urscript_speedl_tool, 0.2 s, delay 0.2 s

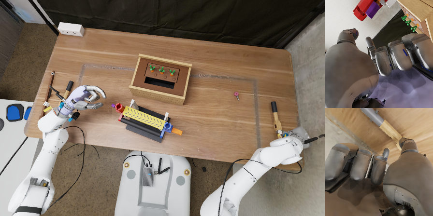R 602 835 99, 6 100 1, -100 6 4, 30, tips -63 -140 230, -59 -179 231, -30 -142 132, -10 -145 128, 10 -152 121. L -243 650 211, 94 1 -33, 33 -3 94, 21, tips -54 157 214, -53 187 215, -24 158 120, -4 160 116, 15 166 107. Camera 882, 0 96 27, 100 0 0

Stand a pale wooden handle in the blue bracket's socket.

speedl(in_tool([-0.001, 0.002, 0.032, -0.01, 0.01, 0.00]), a=5) # right
rq_move(169) # right
set_thumb([0.000, 0.000, 0.000]) # right
set_index([0.000, 0.000, 0.000]) # right
set_middle([0.000, 0.000, 0.000]) # right
set_ring([0.000, 0.000, 0.000]) # right
set_little([0.000, 0.000, 0.000]) # right
speedl(in_tool([0.000, 0.000, 0.000, 0.00, 0.00, 0.00]), a=5) # left
rq_move(194) # left
set_thumb([0.000, 0.000, 0.000]) # left
set_index([0.000, 0.000, 0.000]) # left
set_middle([0.000, 0.000, 0.000]) # left
set_ring([0.000, 0.000, 0.000]) # left
set_little([0.000, 0.000, 0.000]) # left
